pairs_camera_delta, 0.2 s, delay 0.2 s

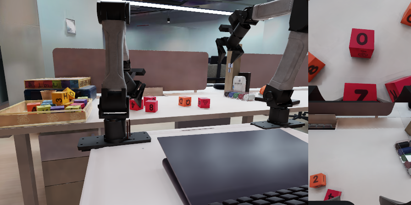R 385 -219 964, -20 51 84, 96 -5 26, 74. L -96 14 924, 39 58 71, 84 10 -54, 47. Camera 212, 0 -98 -19

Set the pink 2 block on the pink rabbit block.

R: position x=+0 y=+0 z=+0 rotation rx=-0.1 ry=+0.0 rz=+0.0 | L: position x=+9 y=-84 z=-23 rotation rx=+1.7 ry=-3.3 rz=-0.6 grip=-17
